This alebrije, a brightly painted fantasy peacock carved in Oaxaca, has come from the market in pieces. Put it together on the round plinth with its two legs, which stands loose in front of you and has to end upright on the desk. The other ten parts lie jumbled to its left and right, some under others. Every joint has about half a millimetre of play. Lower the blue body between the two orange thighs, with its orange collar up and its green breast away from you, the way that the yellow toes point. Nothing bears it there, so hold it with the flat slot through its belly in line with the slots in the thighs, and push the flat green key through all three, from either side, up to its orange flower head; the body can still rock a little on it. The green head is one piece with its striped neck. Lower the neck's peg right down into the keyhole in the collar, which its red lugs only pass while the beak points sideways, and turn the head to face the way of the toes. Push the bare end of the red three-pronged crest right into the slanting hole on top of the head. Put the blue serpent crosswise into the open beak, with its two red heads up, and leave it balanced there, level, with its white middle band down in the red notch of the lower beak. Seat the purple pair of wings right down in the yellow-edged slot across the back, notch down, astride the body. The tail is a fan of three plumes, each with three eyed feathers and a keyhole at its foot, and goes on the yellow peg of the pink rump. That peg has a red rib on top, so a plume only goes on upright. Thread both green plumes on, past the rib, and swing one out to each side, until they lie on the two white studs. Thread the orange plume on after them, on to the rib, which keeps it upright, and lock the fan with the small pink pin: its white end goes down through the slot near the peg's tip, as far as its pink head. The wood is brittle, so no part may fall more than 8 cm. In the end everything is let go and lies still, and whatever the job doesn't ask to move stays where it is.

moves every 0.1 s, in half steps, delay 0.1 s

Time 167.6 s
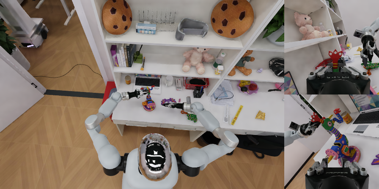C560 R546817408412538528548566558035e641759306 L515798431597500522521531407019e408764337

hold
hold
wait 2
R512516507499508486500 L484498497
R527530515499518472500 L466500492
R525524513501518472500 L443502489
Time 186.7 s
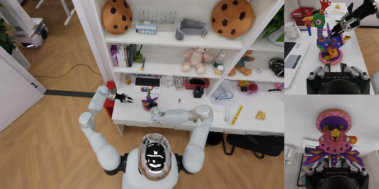C560 R515824422483556581402501479029e607740350 L477824419583556499499499400028e401752337

R503486486
R507478472
R514464449500500502500
R519456433498502502500
R537472442494510504523
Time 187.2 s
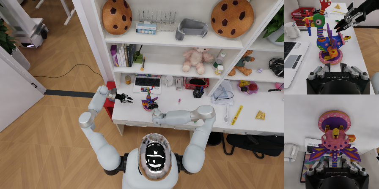C560 R518818416484556581402500480029e611738348 L477824419583556499499499400028e401752337

R554488461490516506523
R567496471490520506515
R569498479490522506500e546508464
R569508483488522507500e544510462
R569512487488522509500
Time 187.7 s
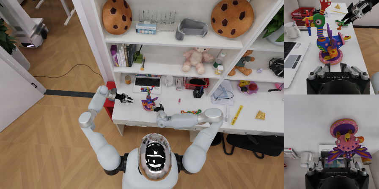C560 R533816407493562578400494496051e621737341 L477824419583556499499499400028e401752337

R570510489488522509500
R572510491488522507500
R568510491488520507500
R568510491488522507500
R570510491490524506500
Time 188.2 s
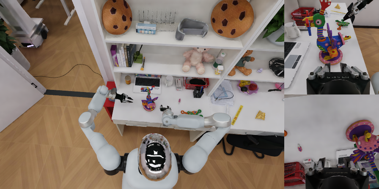C560 R550819404504570571402488517051e630737332 L477824419583556499499499400028e401752337

R570508493490522506500
R572512491488522507500
R574510493488524507500
R570508493490522506500
R572508495490522506500
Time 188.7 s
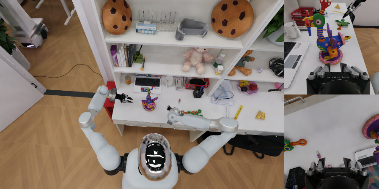C560 R567822402513578562409485538051e637736323 L477824419583556499499499400028e401752337

R574510493488524507500
R572508495490522506500
R572508495490522506500
R576508492488524507500
R572506495490522506500
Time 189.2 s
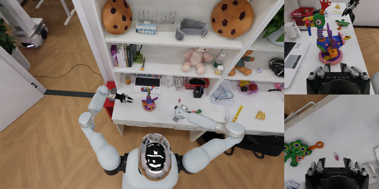C560 R585824399518585550419484557051e643735315 L477824419583556499499499400028e401752337

R572508495490524506500
R574510493490524506500
R574508495490522504500
R574510493488522507500
R576508492488524507500
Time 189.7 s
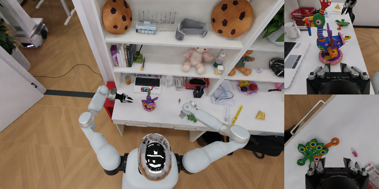C560 R602827397521591537433486573051e646734308 L477824419583556499499499400028e401752337

R576508492490524504500
R574508493490524506500
R576510490488524507500
R576510492490524504500
R574510493490524506500
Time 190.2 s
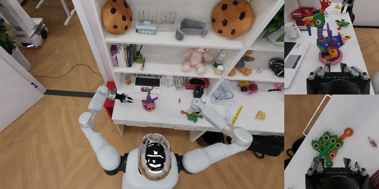C560 R620829395522595523451491586051e648733304 L477824419583556499499499400028e401752337

R576512488488524507500
R576512490488522505500
R546508494494514502500
R536510496494510502500
R534514494492510504500
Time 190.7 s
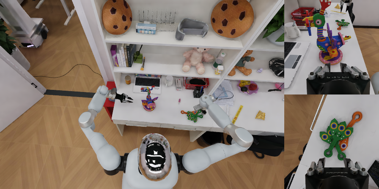C560 R635832393520597511466496594051e648733304 L477824419583556499499499400028e401752337

R538514494494512502500
R530512495496510502500
R522510495496508502500
R512512499
R506516500
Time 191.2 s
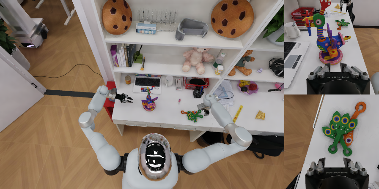C560 R642834392518598506474499597051e647734305 L477824419583556499499499400028e401752337

R504518498
R504518496
R504516498498502500500
R504514498
R502508498
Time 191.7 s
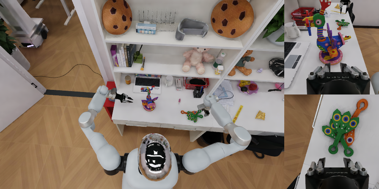C560 R643838392518598505475499597051e647735305 L477824419583556499499499400028e401752337

R500506498
hold
hold
hold
hold
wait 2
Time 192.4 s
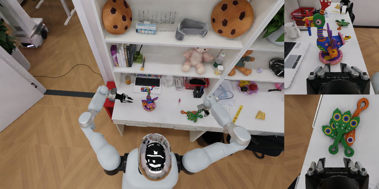C560 R643839392518598505475500597051e647735306 L477824419583556499499499400028e401752337

hold
R496518498
R494538498
R494544494
R496536494
R496528496
R500524498
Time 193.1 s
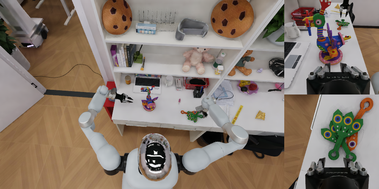C560 R642847392518598505475500597051e646738308 L477824419583556499499499400028e401752337

R502520500
R504516500
R502508500
R502508500
R502512502
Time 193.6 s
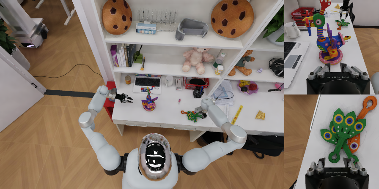C560 R642851392518598505475500597051e645739309 L477824419583556499499499400028e401752337

R504514500
R504510498
R502506500
hold
R500500500500500500460
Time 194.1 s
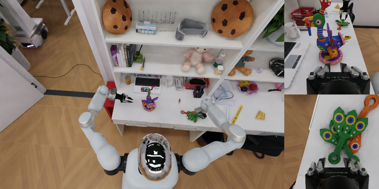C560 R642853392518598505475500597051e645740310 L477824419583556499499499400028e401752337

R500500500500500500460
R500500500500500500460
R500500500500500500465
R500500500500500500465
R500500500500500500465
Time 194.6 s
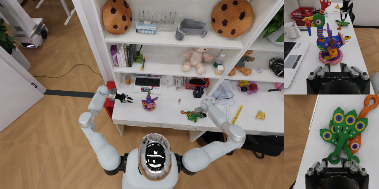C560 R642853392518598505475500597035e645740309 L477824419583556499499499400028e401752337

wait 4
R500482500
R500464500
R474448503506506508490
R446444503513512513490
R432458501515516515490
R428474499515516517490
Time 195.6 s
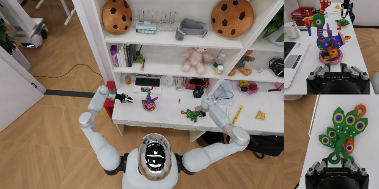C560 R635844392513599509482494598035e647737305 L477824419583556499499499400028e401752337

R438484497513512515490
R440488495513514515490
R432488497515516515490
R440490497513512513490
R438490495513512515490
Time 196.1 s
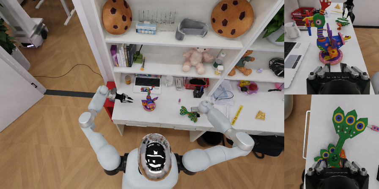C560 R619840392500598521498479598035e650737298 L477824419583556499499499400028e401752337

R434488495515518517490
R440490495513514513490e505512476
R438492495513512513490e503514478
R430490495515516517490
R438492493511514514490
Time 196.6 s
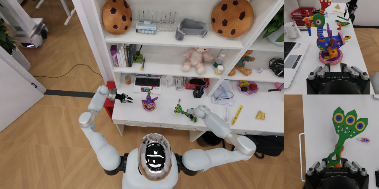C560 R603838392491594534516468593036e651738292 L477824419583556499499499400028e401752337

R440490493511512514490
R432488497515514517490
R440492493513514513490
R438492491511514514490
R430490495513514517490
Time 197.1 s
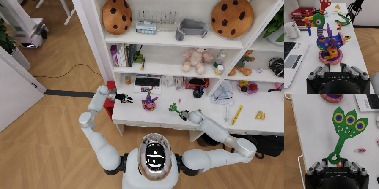C560 R587835391485587547534460585036e651740289 L477824419583556499499499400028e401752337

R436492495513512515490
R436492493513512513490
R428490493513514515490
R430492491511512516490
R432492493513512515490
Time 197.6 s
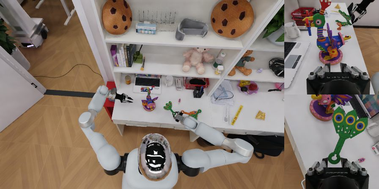C560 R571833391481578560551456574036e650745290 L477824419583556499499499400028e401752337

R428490495515516517490
R432494491511512516490
R430492491511512516490
R428488495513516517490
R430492491511512516490e477542531
